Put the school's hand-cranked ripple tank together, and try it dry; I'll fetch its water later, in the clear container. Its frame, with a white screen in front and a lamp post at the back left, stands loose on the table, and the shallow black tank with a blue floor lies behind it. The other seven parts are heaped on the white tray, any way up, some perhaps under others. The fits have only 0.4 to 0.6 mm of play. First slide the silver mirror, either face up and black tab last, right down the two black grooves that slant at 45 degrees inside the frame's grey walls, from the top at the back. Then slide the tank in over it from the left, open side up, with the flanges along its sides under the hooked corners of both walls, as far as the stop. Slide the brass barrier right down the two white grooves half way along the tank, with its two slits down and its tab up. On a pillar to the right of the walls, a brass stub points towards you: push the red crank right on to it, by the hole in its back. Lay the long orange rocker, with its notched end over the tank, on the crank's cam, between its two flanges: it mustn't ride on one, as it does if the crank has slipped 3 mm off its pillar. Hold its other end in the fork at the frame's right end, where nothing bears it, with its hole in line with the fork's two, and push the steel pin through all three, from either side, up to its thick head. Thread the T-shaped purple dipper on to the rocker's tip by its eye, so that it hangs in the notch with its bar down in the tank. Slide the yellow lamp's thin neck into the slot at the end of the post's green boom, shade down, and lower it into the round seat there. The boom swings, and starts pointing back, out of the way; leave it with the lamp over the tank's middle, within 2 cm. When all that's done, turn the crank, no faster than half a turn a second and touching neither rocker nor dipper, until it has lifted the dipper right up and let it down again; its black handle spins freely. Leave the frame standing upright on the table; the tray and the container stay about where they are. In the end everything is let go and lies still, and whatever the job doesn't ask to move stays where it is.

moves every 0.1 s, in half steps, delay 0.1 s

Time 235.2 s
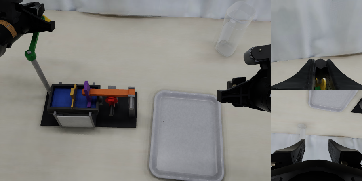C560 R556624328493576564401500489049 L437629392525535590596502473014

R504496506506500498500
R504496504
R502498504
hold
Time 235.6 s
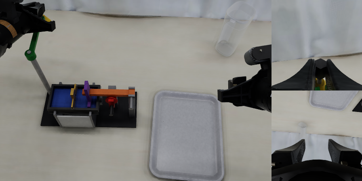C560 R556623328493575566401501489049 L437629392525535590596501473014

hold
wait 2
L498500496
L496500494
L497502490502500498490
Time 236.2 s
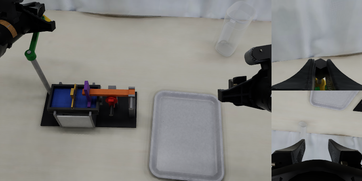C560 R557623328494575566401501489049 L437629391525535590596502473014

L497502488
L497502492
L496500496
L496498498
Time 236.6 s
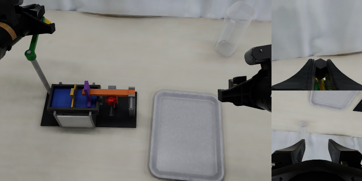C560 R557623328494575566401501489049 L437629390525535590596501473014

L496498498
L496498498
hold
hold
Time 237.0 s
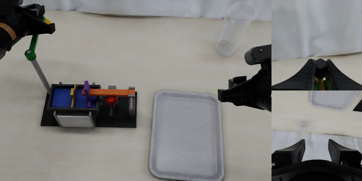C560 R557623328494575566401501489049 L437629390526534590596501472014

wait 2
L500500496
L501500490
L501500488
L501500486
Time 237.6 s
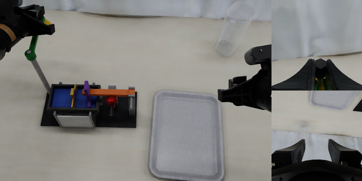C560 R557623328494575566401501489049 L437629389526534590596501472014

L501500486
L501500486
L501500488
L499500488
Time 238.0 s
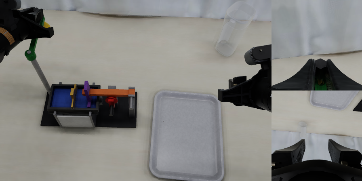C560 R557623328494575566401501489049 L437629387526534591596501473014

L501506492
L502510496
L502514500
L502516502
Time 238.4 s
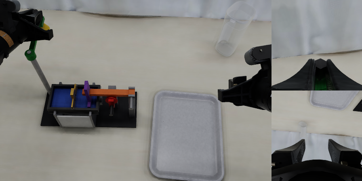C560 R557623328494575566401501489049 L436629385525533591596501473014

L502516502
L502516502
L502516502
L502516502
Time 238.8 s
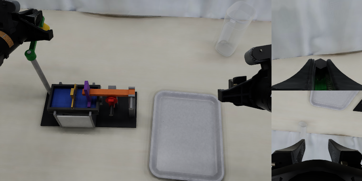C560 R557623328494575566401501489049 L436629385526532591596501473014

L502516502
L502514502
L502508500
L502504500
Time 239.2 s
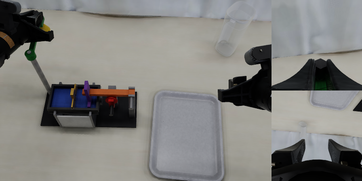C560 R557623328494575566401501489049 L436630385525533591596501473014

L502504500
L502504500
L502504500
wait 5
L506502500498506500490
L512502499498512500490
L526500496498522500490
L536498495498528500490
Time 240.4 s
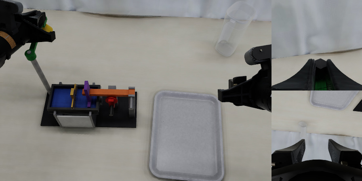C560 R557623328494575566401501489049 L438630385528533590595501470014

L547498488498538500490
L557500482498546500490
L562500471500550500490
L562500465500552500490
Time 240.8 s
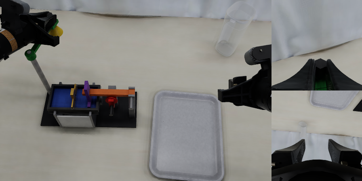C560 R557623328494575566401501489049 L447630383548534581586501449014

L557500459500554502490
L555500454498554502490
L550500446498542502490
L548498440500530500490
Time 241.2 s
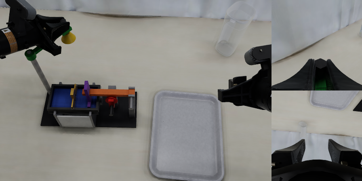C560 R557623328494575566401501489049 L456630377569533564568501426014

L539500437500516500490
L537500431500508502490
L527500428
L519502428
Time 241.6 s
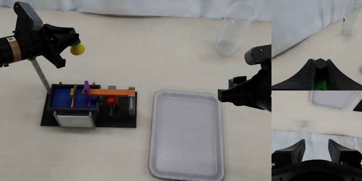C560 R557623328494575566401501489049 L463630367576533556560500420014

L509502429
L503502430
L493502430
L485502431
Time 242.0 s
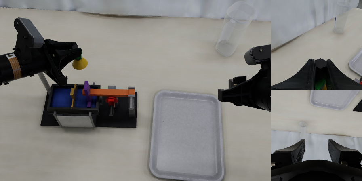C560 R557623328494575566401501489049 L465630356576533556559500420014

L479502437
L475502442
L478502454
L481500463500500502490
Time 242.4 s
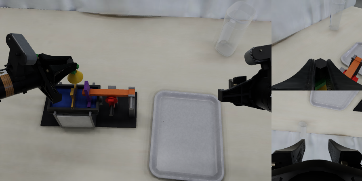C560 R557623328494575566401501489049 L463630346576533556560500420014

L484500475
L486500481
L491500487
L493500490
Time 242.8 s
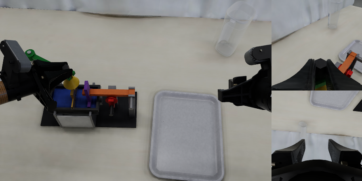C560 R557623328494575566401501489049 L461630342576533556559501419014

L493500492
L493500492
L496500494
L496500496
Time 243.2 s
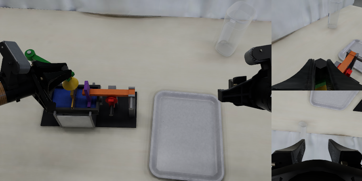C560 R557623328494575566401501489049 L461630342576534556559501420014

hold
hold
hold
hold
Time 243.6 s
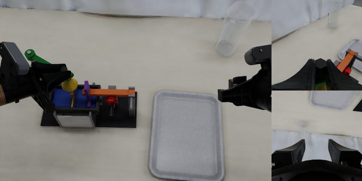C560 R557623328494575566401501489049 L460630341575534556559501420014

hold
L500500500500500500514
L500500500500500500510
L500500500500500500508
hold
L500496502
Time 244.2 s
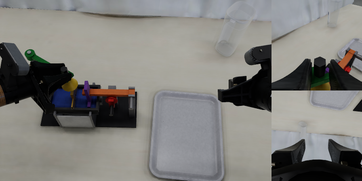C560 R557623328494575566401501489049 L460631341575534556559501420024

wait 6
L492494495
L483490489
L468484476
L459482463
L480470473496498496500
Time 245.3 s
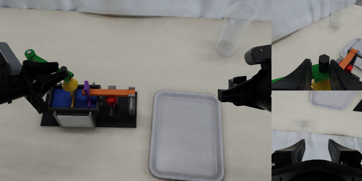C560 R557623328494575566401501489049 L456629340574534558561502421024

L505458488492496495500
L525438512489486489500
L531424532489478489500
L541444557490468495500
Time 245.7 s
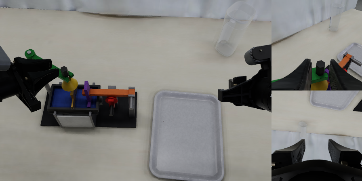C560 R557623328494575566401501489049 L456621339573533559564497423024

L548470575488462499500
L558504572485456507500
L563528567481452512500
L567548539477450518500
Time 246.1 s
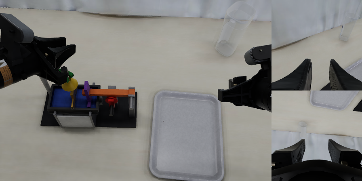C560 R557623328494575566401501489049 L464615347564536568574494434024

L569558515474450522500
L561568483471456520500
L551576464469460518500
L537584453469466512500
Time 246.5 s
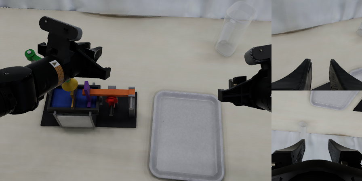C560 R557623328494575566401501489049 L478624350538552576590496457024

L530590448469468508500
L522590444471468508500
L519588440475470508500
L513584433477470510500
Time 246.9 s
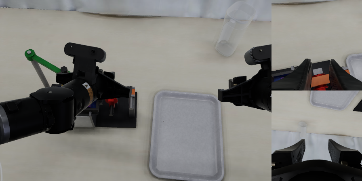C560 R557623328494575566401501489049 L483637341524566571596494474024

L509582429479468512500
L501570436485472511500
L498560442489474513500
L495542456493480511500
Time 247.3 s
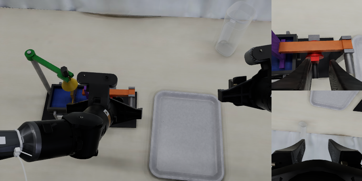C560 R557623328494575566401501489049 L485650330510575566599496490024

L491532467495486510500
L492518481499492508500
L495510490500496506500
L496508496
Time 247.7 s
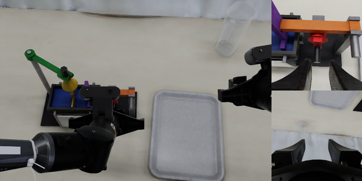C560 R557623328494575566401501489049 L485654326503577564600499497024

L496506498
L496506498
L496506498
L498504498
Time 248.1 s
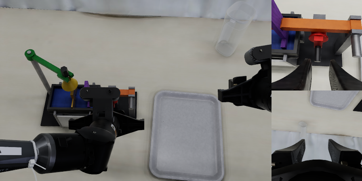C560 R557623328494575566401501489049 L485654325502577564600499498024

hold
hold
hold
hold
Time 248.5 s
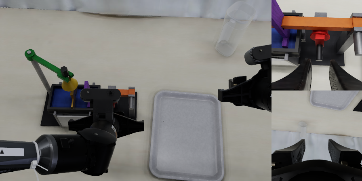C560 R557623328494575566401501489049 L484655325501577564600501498024

L499510512
L498522522
L498532530
L501538534
L502532526
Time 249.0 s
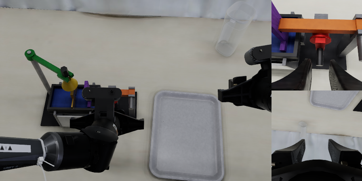C560 R557623328494575566401501489049 L484658328500576565600502498024

L502524520
L501516512
L501514510
L500510506
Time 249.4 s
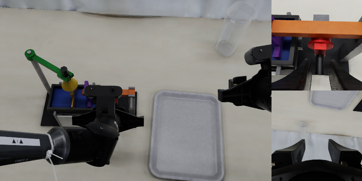C560 R557623328494575566401501489049 L484661331500576565600502498024

L500508504
L500506502
L500504502
L500504502
L500504500
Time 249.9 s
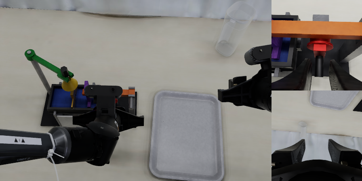C560 R557623328494575566401501489049 L484662331500576565600502497024

L500504500498500498477
L500504500498500500477
L498502500500500500490
L498502500500500500491
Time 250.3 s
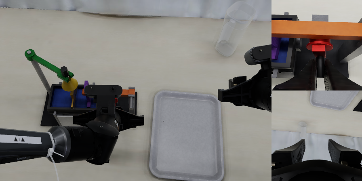C560 R557623328494575566401501489049 L485662332501576564600501497010

L498502498500498500491
L498502498500500500491
hold
hold
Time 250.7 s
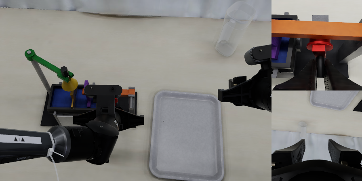C560 R557623328494575566401501489049 L485662332501576564600501498010

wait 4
L496500500
L494500500
L490498501
L486498499
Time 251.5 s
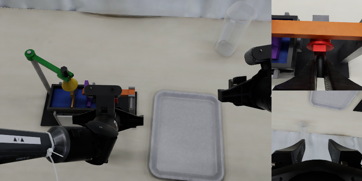C560 R557623328494575566401501489049 L484662332501576565600501497010

L484494499
L484492499
L482488501
L482486501
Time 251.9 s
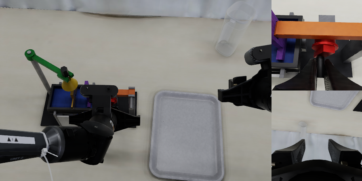C560 R557623328494575566401501489049 L482661331502576564600501497010

L484482501
L486478503
L490474503
L492472503
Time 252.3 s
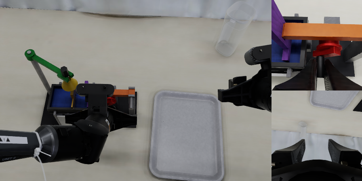C560 R557623328494575566401501489049 L481660331502577564600500496010

L498470502
L502466504
L506464506
L509462507
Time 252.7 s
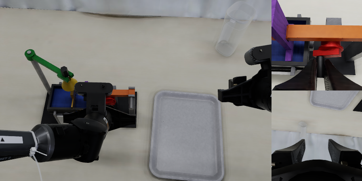C560 R557623328494575566401501489049 L480659331501578563600501497010

L514464505
L518466505
L524468504
L530468504
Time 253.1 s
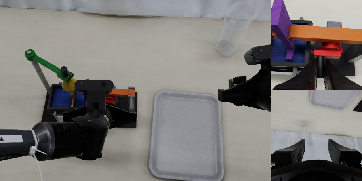C560 R557623328494575566401501489049 L480657331499578563600502499010

L534472503
L540472503504504496491
L546474502503504492491
L548476504503502490491
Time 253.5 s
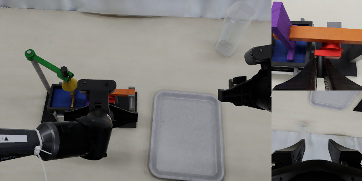C560 R557623328494575566401501489049 L480657331496578563600506499010

L552480504503504490491
L554484502503506488491
L554490500503506488491
L554494498503508488491
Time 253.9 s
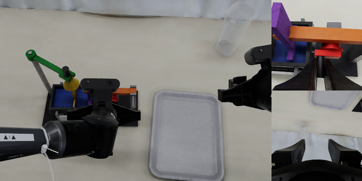C560 R557623328494575566401501489049 L481657332493577563600507502010

L554500498503508488491
L552504496503510488491
L550504498503510488491
L546502498501508486491
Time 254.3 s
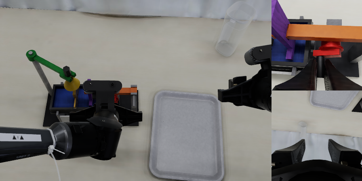C560 R557623328494575566401501489049 L482659332492577563600508503010

L542502499501508486491
L534500499503508488491
L524498500503508492491
L512498501504506494491
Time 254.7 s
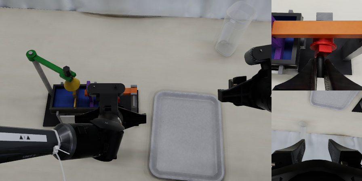C560 R557623328494575566401501489049 L485662332498578563600503501010

L500498502504504498491
L496500500
L492500501
L488500499
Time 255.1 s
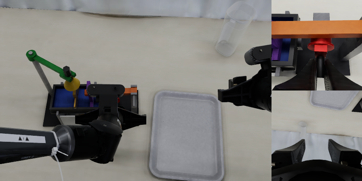C560 R557623328494575566401501489049 L486662332500577564600501498010

L488500499
L488500497
L488500497
L492500499
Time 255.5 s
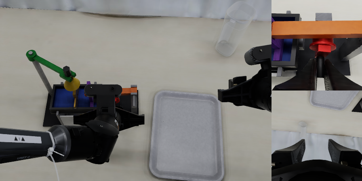C560 R557623328494575566401501489049 L485662332502576564600499498010

L492500499
L492500499
L492500499
L494500498
L494500498
L496502498
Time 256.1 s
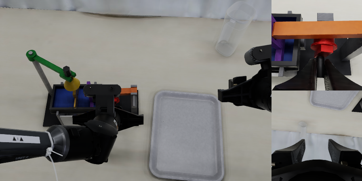C560 R557623328494575566401501489049 L484662332502576564600500498010

L496502500
L496500500
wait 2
L496500500500500502514
L498500500500500502514
L498500500500500500511
L506494504
L508494505
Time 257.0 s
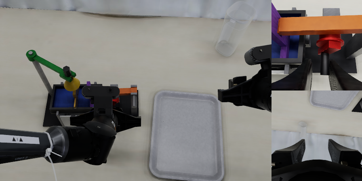C560 R557623328494575566401501489049 L483663331500577563600502498023

L510494503
L510494503
L510488495
L509482489
L506468477
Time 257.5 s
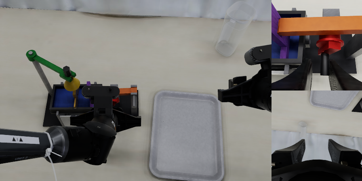C560 R557623328494575566401501489049 L483662331500577564600502498023

L505456465
L503450460
L501448456
L502462470
